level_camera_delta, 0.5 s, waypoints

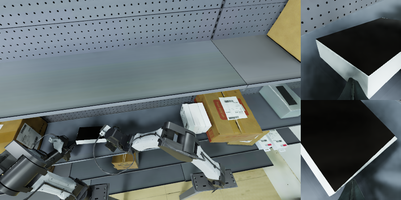R -261 774 336, -68 60 42, 51 -2 86, 0. L -435 751 307, 46 39 80, 86 1 -50, 0. Camera 807, -2 78 62, 100 2 0

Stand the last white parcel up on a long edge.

R490446492496497505500 L510460495498501491500
